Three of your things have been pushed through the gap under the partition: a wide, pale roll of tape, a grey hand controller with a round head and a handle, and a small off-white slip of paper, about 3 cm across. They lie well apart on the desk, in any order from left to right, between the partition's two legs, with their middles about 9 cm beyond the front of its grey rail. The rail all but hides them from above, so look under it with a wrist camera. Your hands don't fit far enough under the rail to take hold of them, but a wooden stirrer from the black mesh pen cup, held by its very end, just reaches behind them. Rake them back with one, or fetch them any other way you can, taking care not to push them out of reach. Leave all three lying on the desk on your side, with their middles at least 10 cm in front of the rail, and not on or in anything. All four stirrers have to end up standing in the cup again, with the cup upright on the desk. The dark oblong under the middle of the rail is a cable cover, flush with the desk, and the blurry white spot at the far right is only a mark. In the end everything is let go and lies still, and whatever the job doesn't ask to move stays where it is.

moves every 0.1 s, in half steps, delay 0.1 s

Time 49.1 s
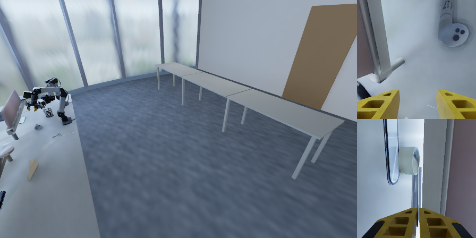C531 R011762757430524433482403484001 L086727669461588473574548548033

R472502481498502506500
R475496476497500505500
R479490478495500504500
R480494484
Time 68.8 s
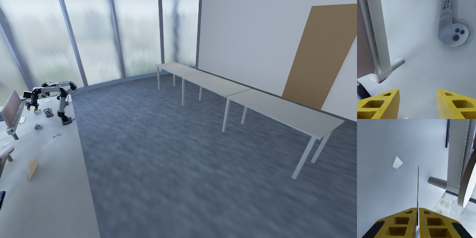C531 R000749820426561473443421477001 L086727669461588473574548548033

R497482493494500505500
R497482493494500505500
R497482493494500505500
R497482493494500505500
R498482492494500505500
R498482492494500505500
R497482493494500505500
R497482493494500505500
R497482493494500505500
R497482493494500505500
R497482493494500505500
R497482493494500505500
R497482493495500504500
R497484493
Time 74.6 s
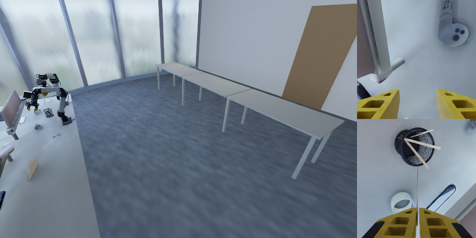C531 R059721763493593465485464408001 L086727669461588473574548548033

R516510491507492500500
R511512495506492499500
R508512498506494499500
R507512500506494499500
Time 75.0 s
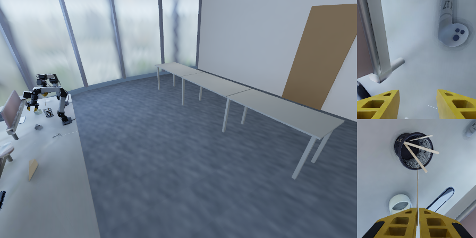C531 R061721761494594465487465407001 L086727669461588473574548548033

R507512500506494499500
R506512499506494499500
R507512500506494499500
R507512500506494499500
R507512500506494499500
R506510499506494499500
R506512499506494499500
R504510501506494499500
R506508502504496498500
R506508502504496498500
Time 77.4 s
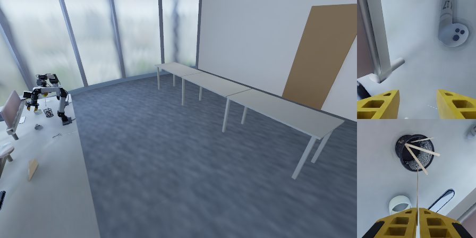C531 R061722761495594466488466407001 L086727669461588473574548548033

R495566494522500500500
R495564494520500499500
R491556492517500497500
R491558492517500497500
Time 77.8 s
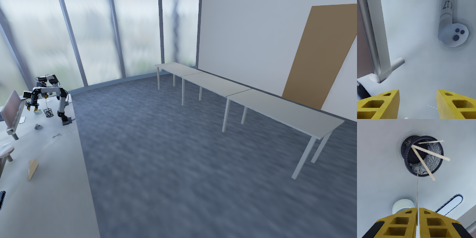C531 R062729759495596474489473404001 L086727669461588473574548548033

R492564494518500498500
R493564496518500498500
R492562497518500498500
R492562497517500497500
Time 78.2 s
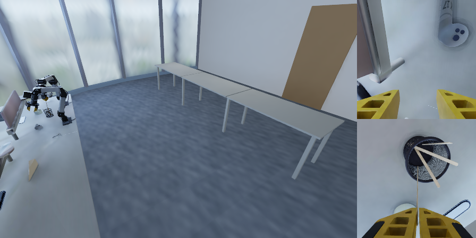C531 R062736757496598480489480403001 L086727669461588473574548548033

R491562499517500497500
R490560500517500497500
R492556502517500497500
R493550503514500497500
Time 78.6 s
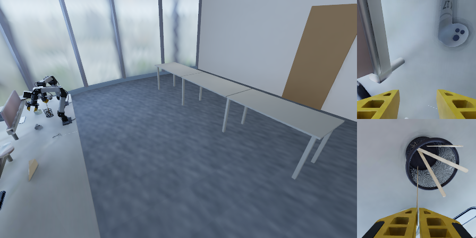C531 R061743756496599486488485402001 L086727669461588473574548548033

R496542499511500498500
R497536498508500498500
R495532497508500498500
R497530498508500498500
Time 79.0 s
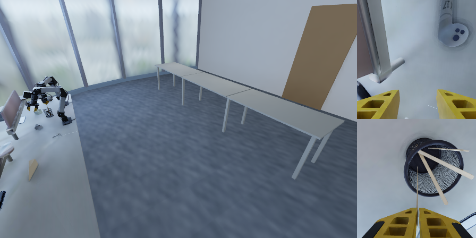C531 R061747754497599488488488401001 L086727669461588473574548548033

R496530495507498497500
R498528492505498496500
R498522496505498496500
R494520501506500499500
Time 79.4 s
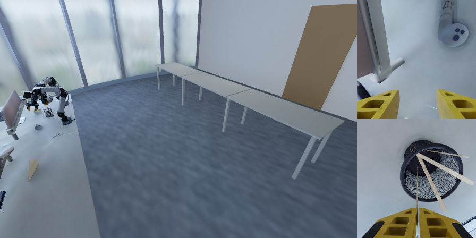C531 R062749753497599489489489401001 L086727669461588473574548548033

R494516501
R493514503
R493514503
R494514501
R493514503
R494514501
R493514503
R493514503
R493514503
R494514501
R493514503
R493514503
R493512503
R493512503
R493512503
R493512503
R493512503
R493512503
R493512503
R495512504
R499510504
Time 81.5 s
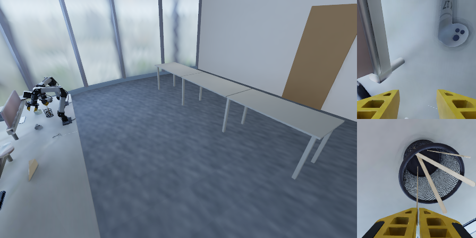C531 R061750752497599490489490401001 L086727669461588473574548548033

R499506504
R501504503
R501504503
R501506506504500498533
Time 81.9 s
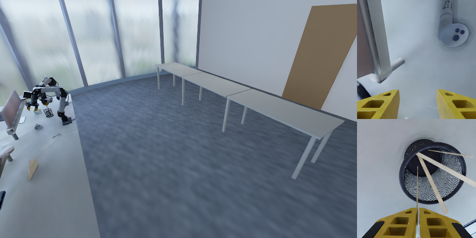C531 R061751753498600490489490401001 L086727669461588473574548548033

R502508508505500496533
R500508507504500498519
R500506507
R502456504489498502500
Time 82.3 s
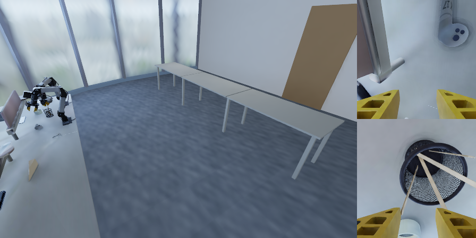C531 R061751753498600491489491401033 L086727669461588473574548548033

R504406501475498505500
R489394519471504507500
R470394537469514510500
R452416552472522510500
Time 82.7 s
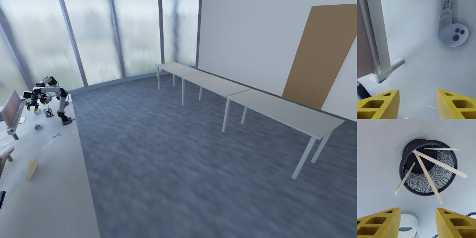C531 R061743754498599484488483402033 L086727669461588473574548548033

R439442558476528510500
R437460554484530509500
R432468550484530509500
R430476554487532508500
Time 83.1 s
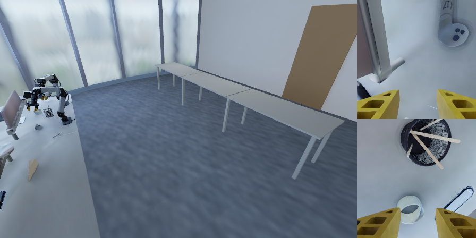C531 R053734762493596474479473406033 L086727669461588473574548548033

R424480562489532509500
R441482547490526508500
R441484547490524508500
R436486551492526509500
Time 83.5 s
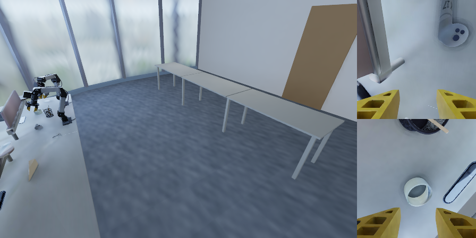C531 R043732770487595471467468411033 L086727669461588473574548548033

R428484560492530509500
R447482546492522509500
R447484549493520507500
R443488556492520504500
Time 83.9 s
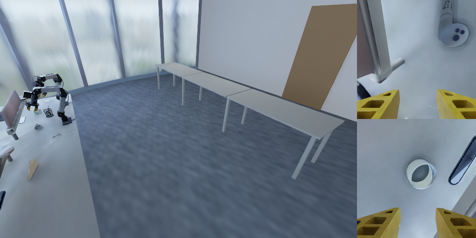C531 R033731777481593470455464418033 L086727669461588473574548548033

R437488561492522504500
R440484561491522506500
R442486557491520506500
R440488556491520506500
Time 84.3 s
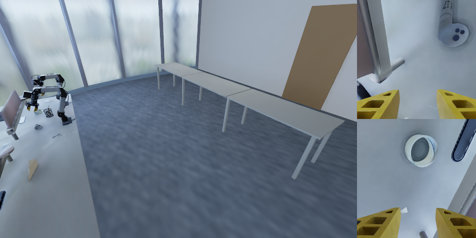C531 R021729787474592471443461427033 L086727669461588473574548548033

R460490541492512504500
R461490539494512505500
R454490543494514505500
R445490549494518505500
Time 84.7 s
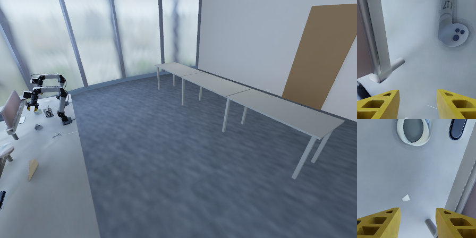C531 R012728794468590471436457436033 L086727669461588473574548548033

R461492539495512504500
R470492533495508504500
R474492528495506504500
R475492526495508504500
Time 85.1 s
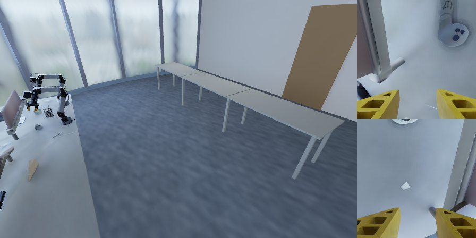C531 R003727801464589473431455444033 L086727669461588473574548548033

R480494523495506504500
R483494518496504502500
R488496514496504502500
R490496510
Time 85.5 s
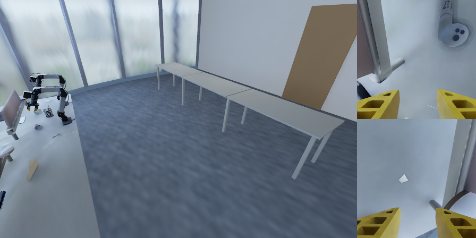C531 R000727805461588474428453448033 L086727669461588473574548548033

R490496510498502503500
R490496510499504502500
R489496509
R493496507
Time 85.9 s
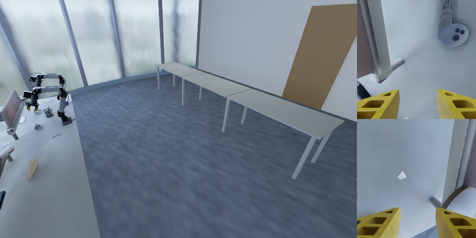C531 R000727807460588474427452450033 L086727669461588473574548548033

R496494502
R500492500
R500490500
R500490500
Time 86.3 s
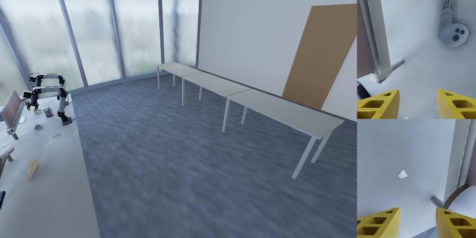C531 R000727808461588475427453450033 L086727669461588473574548548033

R500492500
R500492500
R500490500
R501492498
R501490498
R500492500
R500490500
R501492498
R501492498
R500492500
R500492500
R500492500
R501492498
R501492498
R501492498
R500492500
R500492500
R501492498
R500492500
R500492500
R500492500
R500492500
R500492500
R500492500
R500492500
R500492500
R500492500
R500494500
R500494500
R500496500
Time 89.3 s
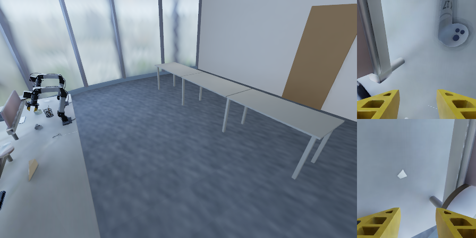C531 R000727808460588474427453450033 L086727669461588473574548548033

R500496500
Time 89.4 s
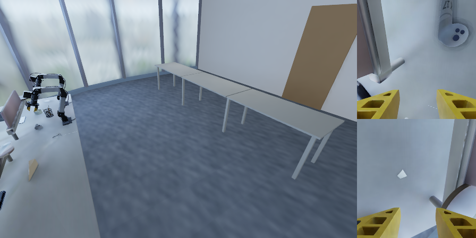C531 R000727808460588474427452450033 L086727669461588473574548548033

done
